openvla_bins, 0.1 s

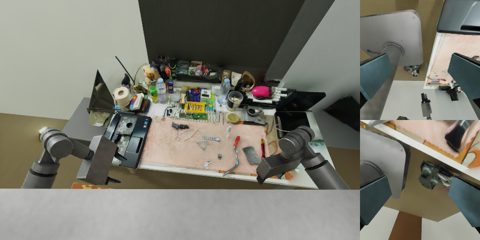R 376 241 723, -1 70 71, 95 -21 22, 82. L -245 200 688, 40 54 74, 9 -83 55, 82. Base. Camera 875, 1 -56 -83

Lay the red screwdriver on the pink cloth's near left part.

128 128 128 128 128 128 255 128 128 128 128 128 128 255 132 128 129
